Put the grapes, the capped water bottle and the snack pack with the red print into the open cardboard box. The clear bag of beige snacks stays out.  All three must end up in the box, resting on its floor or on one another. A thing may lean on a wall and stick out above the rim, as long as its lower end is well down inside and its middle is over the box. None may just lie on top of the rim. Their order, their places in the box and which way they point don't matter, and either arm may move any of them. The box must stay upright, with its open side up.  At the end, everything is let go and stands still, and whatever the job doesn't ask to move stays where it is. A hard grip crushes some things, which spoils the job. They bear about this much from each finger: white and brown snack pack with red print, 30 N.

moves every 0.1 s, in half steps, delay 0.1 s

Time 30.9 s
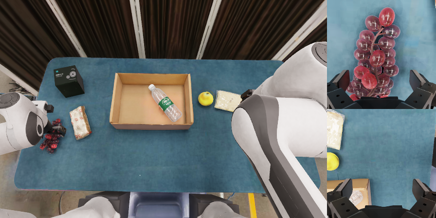C569 R562639290500600500496500400085e556556172 L369711295488599489599513509085e415558249

L492518503
L495514504
L500508504
L503502504
L504498502
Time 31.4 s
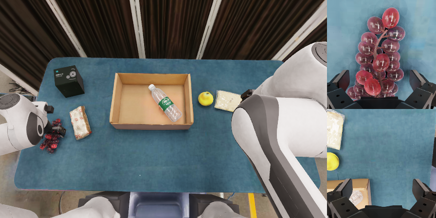C569 R562639290500600500496500400085e556556172 L368714295488599488599513508085e414559251

L502496501
L501496498
L501496498
L501496498
L501496498
L501496498
L501496498
L501496498
L501494498500500500478
L501494498500500500478
L501494498500500500465
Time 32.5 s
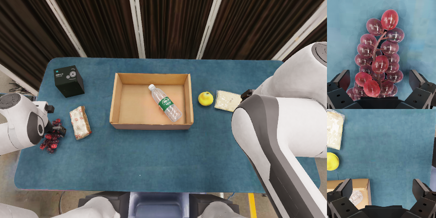C569 R562639290500600500496500400085e556556172 L368714296488599488599513508068e414559251

L502494496500500500481
L502494496500500500486
L503496495498500499494
L505488494498500499494
L505478494498500499494
L515458497498496499490
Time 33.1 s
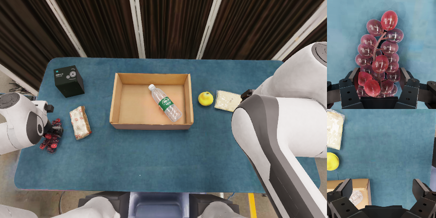C569 R562639290500600500496500400085e556556172 L368713296488599489599513508054e415558249

L524440501498494499490
L547424509500484500490
L566412516499476502490
L586404520499468502490
L596400523499464502490
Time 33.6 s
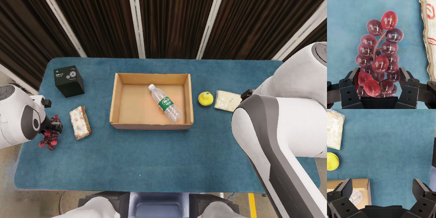C569 R562639290500600500496500400085e556556172 L375701298490599487598512517054e419553239

L600398525499462502490
L600398525501460503490
L588410521502464501490
L578422520500468500490
L548450511500478500490
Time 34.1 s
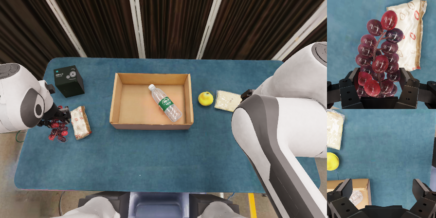C569 R562639290500600500496500400085e556556172 L392683303493599486592512538054e425548224

L525474508499484502490
L508490506499490502490
L504500505497492501490
L504500505497494501490
L504500505496494503490
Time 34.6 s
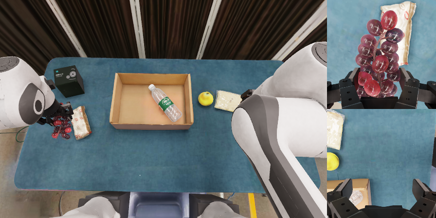C569 R562639290500600500496500400085e556556172 L395680303494599486590511543054e427548220

L503500506
L503500508
L499500506
L497502505
L496504503
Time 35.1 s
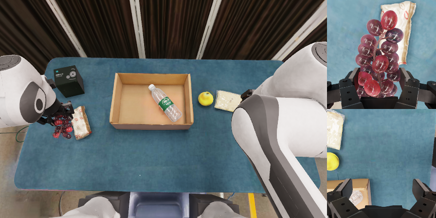C569 R562639290500600500496500400085e556556172 L396679304494599485589512545054e427548220

L495506502
L496504500
L497502501
hold
hold
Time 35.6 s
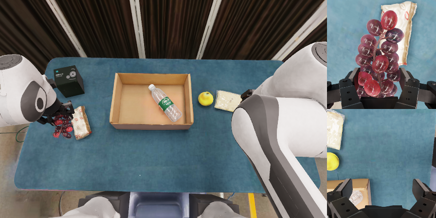C569 R562639290500600500496500400085e556556172 L396680304494599484589513545054e427548221

hold
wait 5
L518492505500496500490
L537484510500490500490
L564482520501486498490
L585482526501484498490
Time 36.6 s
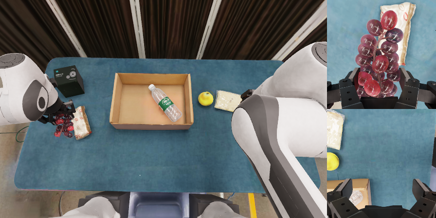C569 R562639290500600500496500400085e556556172 L398679305492598484587514547054e427548222

L600484529502482496490
L579488521501484494490
L578490520501484494490
L579494521500482491490
L590496526500480491490
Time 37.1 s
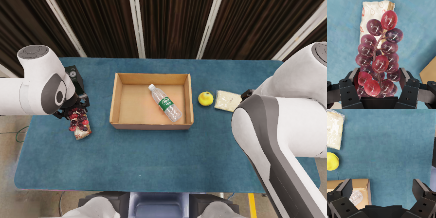C569 R562639290500600500496500400085e556556172 L413677310492598484582515555054e430548222

L577498522499484493490
L579502525499484493490
L585504528499482493490
L593506530497480492490
L577506524497484492490
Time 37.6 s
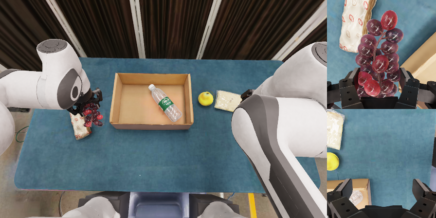C569 R562639290500600500496500400085e556556172 L427676315494599485577514563054e432548224

L579506525497482492490
L582506529497482492490
L592504532497480492490
L577504526497484492490
L581508526497482494490
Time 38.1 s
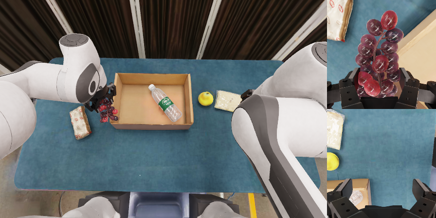C569 R562639290500600500496500400085e556556172 L441676320495599485570514570054e434549229

L585510528497480494490
L594512531497478492490
L577510524497484492490
L579516525496482491490
L582522529496480491490
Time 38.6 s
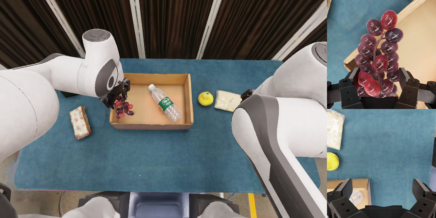C569 R562639290500600500496500400085e556556172 L455677324497599485563514576054e437551235

L590526531497476492490
L574524527497480492490
L570542525497480492490
L565558527497476492490
L564570529499474493490
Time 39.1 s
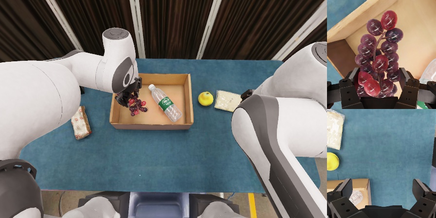C569 R562639290500600500496500400085e556556172 L467682328499599484554514583054e440554243

L551586524499476493490
L536596517500478491490
L521584511500480491490
L512582508499482493490
L507580508501484494490
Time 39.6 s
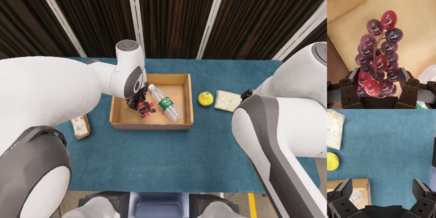C569 R562639290500600500496500400085e556556172 L473697329501599484544514588054e443559253

L506574510501486494490
L504568509501488494490
L504554509501490494490
L503540511501492494490
L503524513503494495490
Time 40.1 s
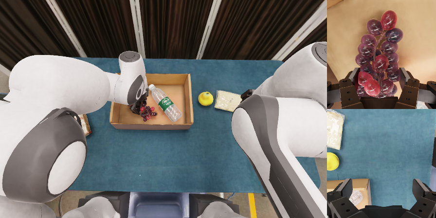C569 R562639290500600500496500400085e556556172 L473709329502599483541514590054e444564260

L501514512503494495490
L501508512503494495531
L501504512502494496531
L500504509502494496531
L500504509502494496519
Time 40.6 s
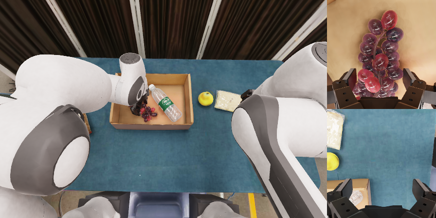C569 R562639290500600500496500400085e556556172 L474710330503599484540514590079e445565262

L501504507502496496506
L501504507
L499494506
L499482506
L498458508
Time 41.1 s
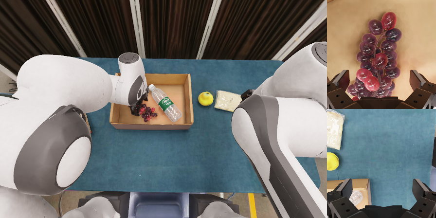C569 R562639290500600500496500400085e556556172 L474710331504599485538513592085e445564261

L496436507
L495404502504502500500
L495376497508502502500
L494354490515502506500
L491342482519502507500
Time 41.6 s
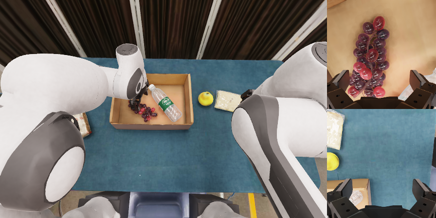C569 R562639290500600500496500400085e556556172 L475697336505599489538508592085e444560254

L487358473520502510500
L479376467516502513500
L475422467510500512500
L473460470504500509500
L474486475502500510500
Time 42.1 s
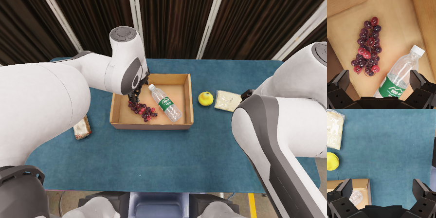C569 R562639290500600500496500400085e556556172 L476676335504600500538499592085e441552240

L475500478500500509500
L478500482500502509500
L479498484500502509500
L482494486501500507500
L488492489
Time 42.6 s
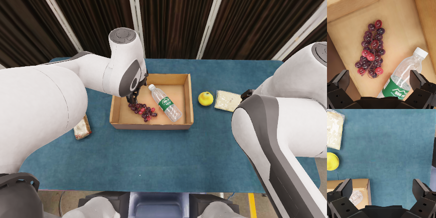C569 R562639290500600500496500400085e556556172 L474677334501600499538500592085e441552238

L493490492
L497492494
L497496496
hold
hold
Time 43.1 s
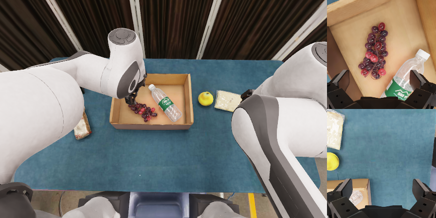C569 R562639290500600500496500400085e556556172 L473675332500600500538500592085e440551236

L501504503
L500504504
L500504504
L500504504
L500504504
L500504504
L500504504
L479506498500506500500
L457508491500512500500
L430510482500520500500
L413510477501526498500
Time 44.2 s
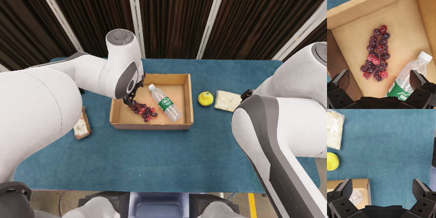C569 R562639290500600500496500400085e556556172 L469677331499600498541502591085e439551236

L404506473504528497500
L431498476504522497500
L435496473504522497500
L434496470504524497500
L424498469506528497500
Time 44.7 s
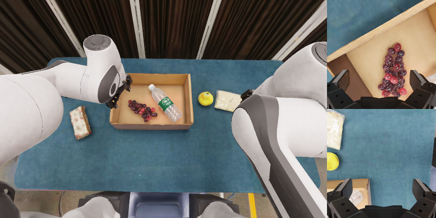C569 R562639290500600500496500400085e556556172 L453679328499600497553503585085e436550233

L437498474506522497500
L431500473505522498500
L429504472505526498500
L420506472505528498500
L438504477505524498500
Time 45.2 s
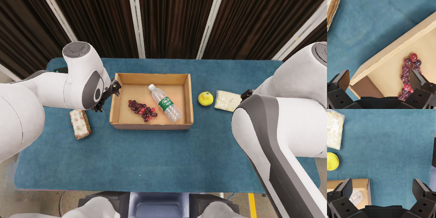C569 R562639290500600500496500400085e556556172 L439681324499600497564503577085e433549230

L434508475505524498500
L432512474505526498500
L423518474505528498500
L439512478505522498500
L437518479505524498500
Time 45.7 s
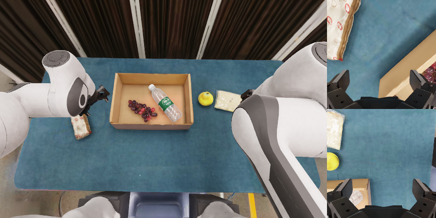C569 R562639290500600500496500400085e556556172 L425685319499600498573502568085e431549230

L436524480505526498500
L428534478503530499500
L441530483503522499500
L440540485503522499500
L441546488503524499500
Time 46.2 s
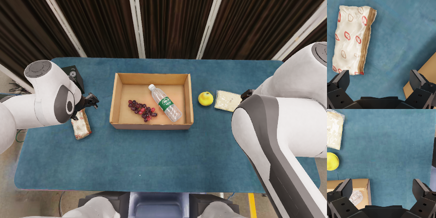C569 R562639290500600500496500400085e556556172 L413690315499600498582502557085e428549231

L442550490503526499500
L446548490503522499500
L466534496504514497500
L474530498504512497500
L481526502505510496500
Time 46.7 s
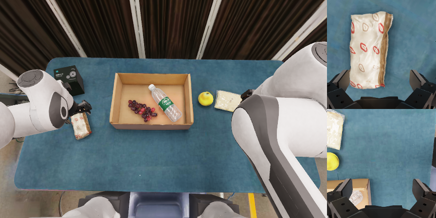C569 R562639290500600500496500400085e556556172 L403697312498600498588503547085e427551236

L481526502505510496500
L481524502504508497500
L481522502504506497500
L483520502504506497500
L485518503504506497500
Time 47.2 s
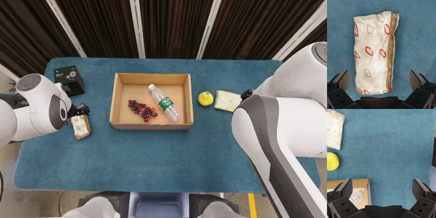C569 R562639290500600500496500400085e556556172 L400700311498600498591503542085e426552240

L485518503504506497500
L487516504504504497500
L490514506504504497500
L494510508
L495506509
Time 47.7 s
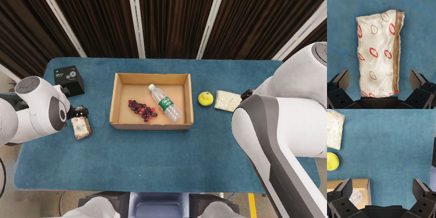C569 R562639290500600500496500400085e556556172 L399703310498600498592503540085e425553242

L496504512
L496504512
L497504510
L496504507
L497502505
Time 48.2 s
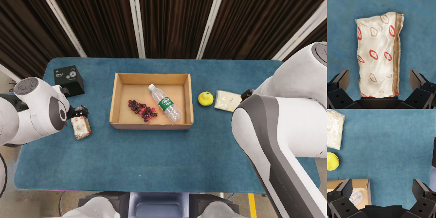C569 R562639290500600500496500400085e556556172 L398703311499600499592501539085e425553242

hold
hold
hold
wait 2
L503508499
L503518499
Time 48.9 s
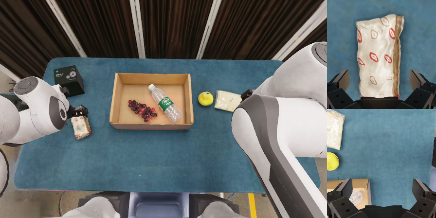C569 R562639290500600500496500400085e556556172 L398703312499600499592501539085e425554244

L503528499
L504536500
L506542501
L505542503
L504536505
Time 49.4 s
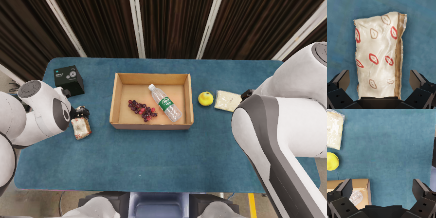C569 R562639290500600500496500400085e556556172 L398709311499600499592501539085e425556248

L502530505
L502524505
L502522505
L504518505
L504518505
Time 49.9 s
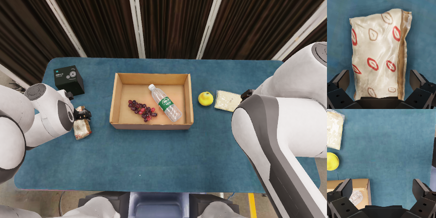C569 R562639290500600500496500400085e556556172 L398714311499600499592501539085e425558253

L504518505
L504514505
L504510505
L504506505
L504502505
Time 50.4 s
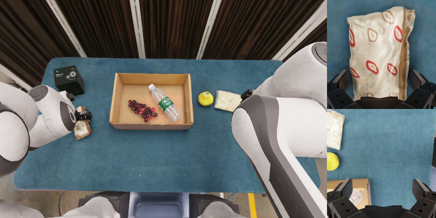C569 R562639290500600500496500400085e556556172 L398716311499600499592501539085e424560255

L504500505
L504500505
hold
hold
hold
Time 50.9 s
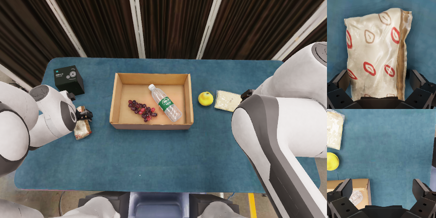C569 R562639290500600500496500400085e556556172 L398716312499600499592501539085e424560255

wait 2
L500500500500500500491
L500500500500500500491
L500500500500500500491
hold
L501488498
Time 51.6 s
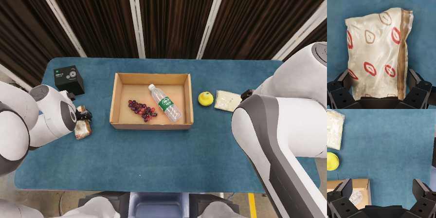C569 R562639290500600500496500400085e556556172 L398716312499600499592501539076e424559255

L501478498
L506454501500496500500
L511428501500492500500
L529396501500482500500
L546370503500474500500
L561352500500468500500
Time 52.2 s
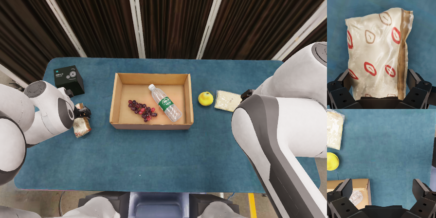C569 R562639290500600500496500400085e556556172 L400708315499600500589501546076e426556248

L568346495500464500500
L561360487500466500500
L550378481500470500500
L531420475497480501500
L517456473496490503500
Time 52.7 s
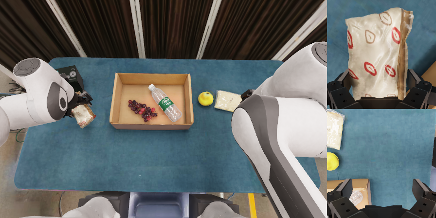C569 R562639290500600500496500400085e556556172 L411684318501600501578498562076e428549230

L505482473496494503500
L502494474495498504500
L501496476495498504500
L500494478
L501492480
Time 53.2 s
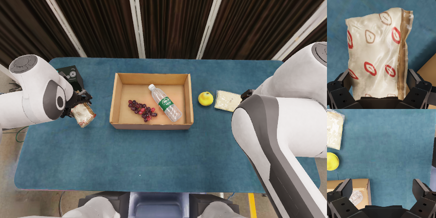C569 R562639290500600500496500400085e556556172 L411683317501600500577500563076e428548225

L502490488
L500490491
L498492495
L497496496
L498500499
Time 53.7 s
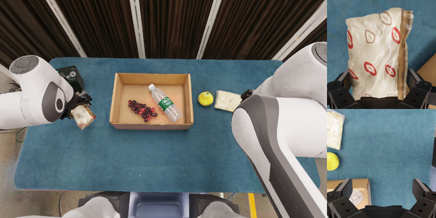C569 R562639290500600500496500400085e556556172 L411681315500600499577501564076e427548223

hold
L501504503
L500504504
L500504504
L498504504
L498504504
L498504504
L498504504
L518498509500496500500
L540492514500492500500
L568486522500488500500
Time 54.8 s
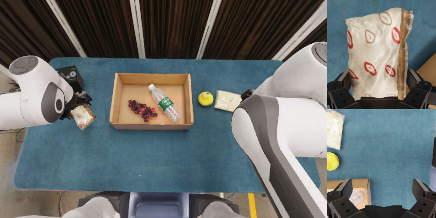C569 R562639290500600500496500400085e556556172 L413681315500600499576501565076e428548223

L587480527500486500500
L594476528500486500500
L595476529500484500500
L594480528501484498500
L594482528499484497500
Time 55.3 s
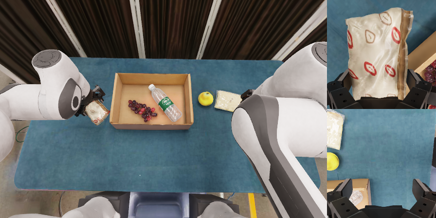C569 R562639290500600500496500400085e556556172 L429679319498600500570501572076e430548223

L596488527499482497500
L600494529497482496500
L602500530497482496500
L602512533496482495500
L602522533497480494500
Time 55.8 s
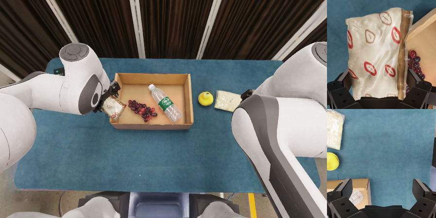C569 R562639290500600500496500400085e556556172 L446677323497600501562501578076e433548226

L602528533497480494500
L598540533497480494500
L595550534498480495500
L587554532499482493500
L581566531499482493500
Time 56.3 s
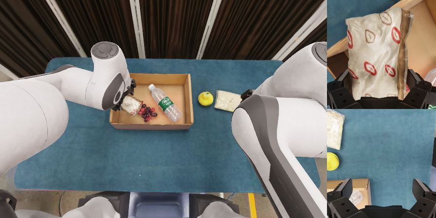C569 R562639290500600500496500400085e556556172 L462683327497600500553502585076e438551235

L575574530499482493500
L557560525499486493500
L552560522499488493500
L545560521499488493500
L540558518501490494500
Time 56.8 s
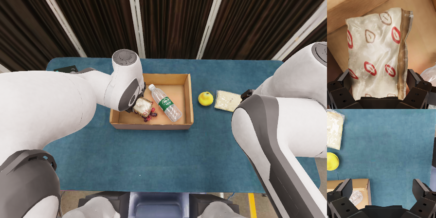C569 R562639290500600500496500400085e556556172 L470694330497600499547502588076e443555246

L536556517501490494500
L529548513500492496500
L523536512500494496500
L518524514500496496500
L514514512501498494500
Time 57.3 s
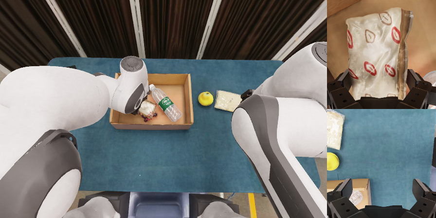C569 R562639290500600500496500400085e556556172 L473703330497600499544502590076e446559252

L512506511501498494510
L512502511501498494510
L512502511501498494509
L512502508501498494500
L512490508
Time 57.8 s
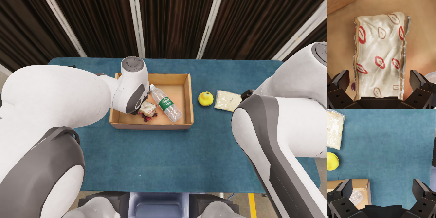C569 R562639290500600500496500400085e556556172 L474703331498600499544502590085e446559253

L511480506
L507454504
L504430500
L503392495
L503364490
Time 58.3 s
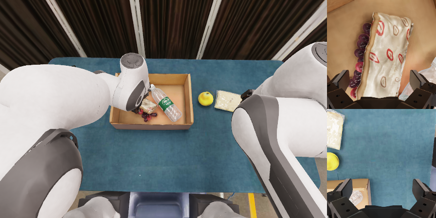C569 R562639290500600500496500400085e556556172 L475697333499600500542500591085e445557249

L502360488
L501368485
L500412482
L500452482
L500484482
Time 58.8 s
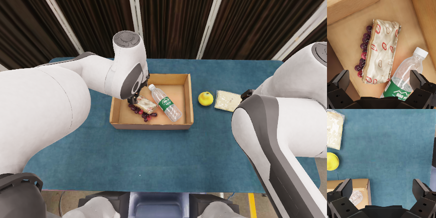C569 R562639290500600500496500400085e556556172 L475676334499600502542499591085e441552239

L502500483
L500502487
L500500491
L498498495
L496496498
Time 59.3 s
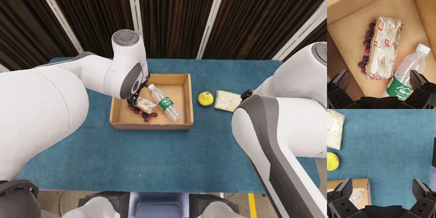C569 R562639290500600500496500400085e556556172 L475676332500600499543501590085e441551237

L496494498
L496494498
L498494499
L498496499
hold
hold
